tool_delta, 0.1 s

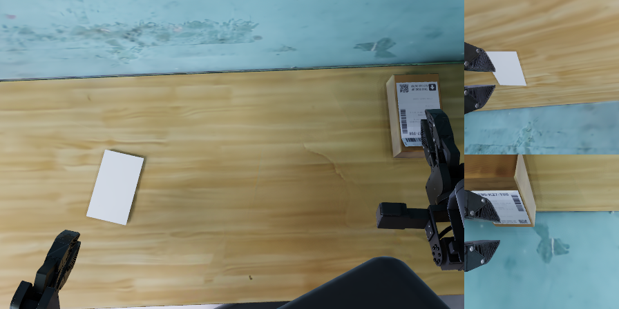R 345 959 279, -4 36 93, -2 -93 36, 25. L -268 966 68, 19 57 80, 13 -82 56, 20. Camera 1073, 0 98 22, 100 0 0

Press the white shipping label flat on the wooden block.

R500494500500500500501 L500500500500500500501
